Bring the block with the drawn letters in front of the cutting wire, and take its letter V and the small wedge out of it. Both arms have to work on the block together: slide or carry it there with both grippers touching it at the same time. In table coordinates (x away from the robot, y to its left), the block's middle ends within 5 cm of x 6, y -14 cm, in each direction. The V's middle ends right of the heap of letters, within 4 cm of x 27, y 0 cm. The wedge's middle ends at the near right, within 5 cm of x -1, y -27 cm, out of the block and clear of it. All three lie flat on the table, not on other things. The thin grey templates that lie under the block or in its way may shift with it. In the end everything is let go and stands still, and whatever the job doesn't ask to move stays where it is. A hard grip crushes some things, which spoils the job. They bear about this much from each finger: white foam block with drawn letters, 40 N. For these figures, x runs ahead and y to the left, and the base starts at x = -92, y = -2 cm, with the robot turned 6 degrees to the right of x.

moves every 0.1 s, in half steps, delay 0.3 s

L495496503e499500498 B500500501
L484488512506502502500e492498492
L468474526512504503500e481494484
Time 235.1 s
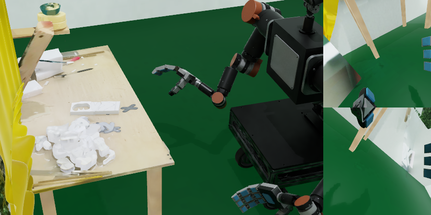C534 R507862833436570470539496408142e606834856 L598893617424541449447508585144e683840627 E500519

L456462538514504502505e473492478
L450454546518506501500e467488470
L450446554521510498500e459482462
L455440558522510494500e456478457
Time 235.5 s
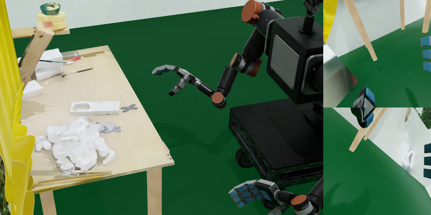C534 R507862833436570470539496408142e606834856 L593889621423544453448502586143e680839624 E500519

L461436558524510490500e453472452
L474438555523512484500e452466447
L487440548522512479500e452458443
L500442537520510472500e454452441
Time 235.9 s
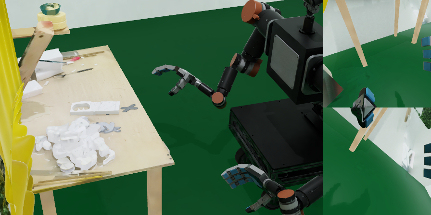C534 R507862833436570469539496408142e606834856 L583877633423554466453489588143e672835616 E500519

L512446524518508466500e456448442
L520450510515506463500e460442441
L526452495511502460500e467438441
L530456481509498459500e474436445
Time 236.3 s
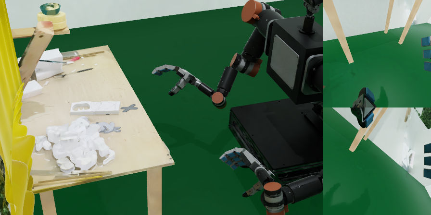C534 R507862833436570470539496408142e606834856 L582864643434573482457482588144e663826604 E500519

L529456469505494458500e479434448
L530456461504492457500e484436452
L527456456505488460500e489438457
L523458455502486463500e496442462
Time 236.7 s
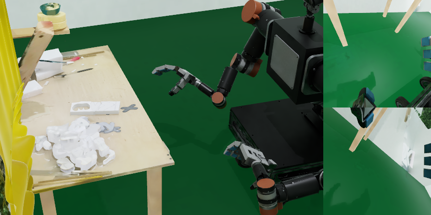C534 R507862833436570470539496408142e606834856 L589854641462592490451489587144e656813592 E500519

L521462456501486467500e499446466
L515466461501486473500e502454471
L512470466502488480500e504464478
L508478477502492486500e504476487
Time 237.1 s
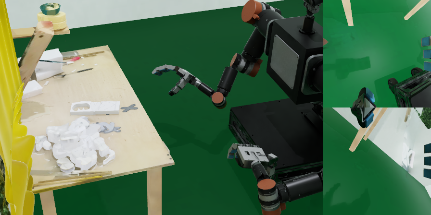C534 R507862833436570470539496408142e606834856 L595845632493599491442503582144e654800583 E500519

L504488487500494492500e502486492
L500496494e501494496
hold
hold
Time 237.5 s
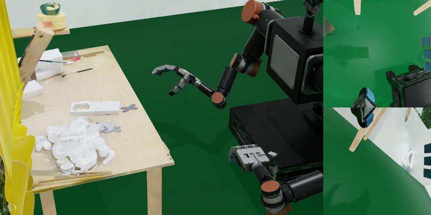C534 R507862833436570470539496408142e606834856 L597839626508599492437511577144e655793579 E500519

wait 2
R499502496499498498500e499500502
R497510481496494493500e499500504
R496518462491486487500e500500506
R496522439486480482500e499500510
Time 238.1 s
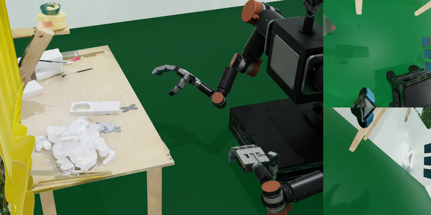C534 R507862833436571469540496408141e606834857 L597839625508599492436511576144e655792578 E500519

R502524418483474479500e499498512
R511520395482464476500e499498518
R524512378482456474500e500498523
R540498362482450474500e500498523
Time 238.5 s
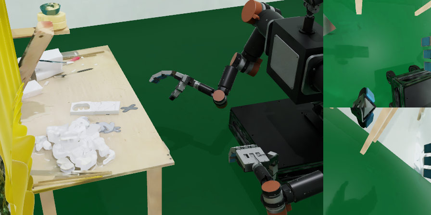C534 R506867822449574456549483415141e606834859 L597839626508599492436511576144e655792578 E500519

R560480351481446478500e498498522
R582460346480440482500e499496525
R606438349481434484500e501496527
R626418361480432490500e501496527
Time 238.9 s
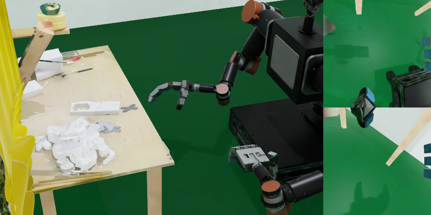C534 R513868793484574434570461440142e606833863 L597839626508599492436511576144e655792578 E500519

R642400378480432497500e499496527
R654388400483432501500e499494525
R662378425481434507500e501494525
R663376452480440511500e502494523
